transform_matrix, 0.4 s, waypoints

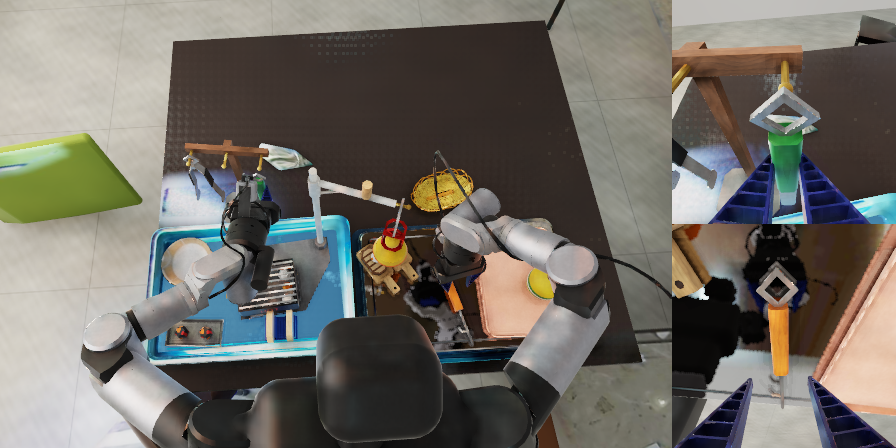R 332 -290 110, -20 -4 -98, 21 -98 0, 51. L 577 180 245, 91 -14 -38, -15 -99 -1, 22. Camera 6 25 1356, 38 -2 -92, -7 -100 -1
right matrix: 0.957 0.212 -0.200 0.332 0.207 -0.977 -0.045 -0.290 -0.205 0.001 -0.979 0.110; gripper: 0.051
left matrix: 0.375 -0.151 0.915 0.577 -0.064 -0.989 -0.137 0.180 0.925 -0.007 -0.380 0.245; gripper: 0.022

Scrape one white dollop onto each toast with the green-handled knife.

right matrix: 0.957 0.211 -0.200 0.332 0.207 -0.977 -0.044 -0.291 -0.204 0.001 -0.979 0.111; gripper: 0.050
left matrix: 0.378 -0.151 0.913 0.586 -0.062 -0.988 -0.138 0.178 0.924 -0.004 -0.383 0.245; gripper: 0.000
